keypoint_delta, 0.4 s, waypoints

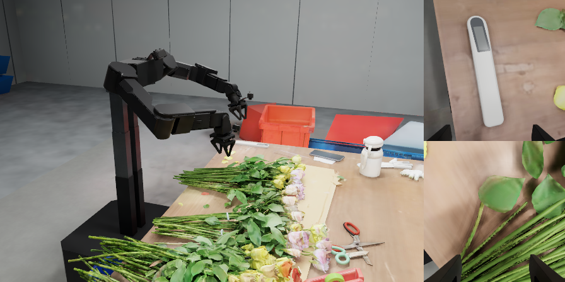R 56 685 1722, 12 99 8, 69 -3 -73, 52. L 165 641 2129, 36 85 -38, -49 -17 -85, 59. Camera 788, 0 34 94, 100 0 0

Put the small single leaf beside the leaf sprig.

R451492363482501480490502508 L500500500498499496502501504
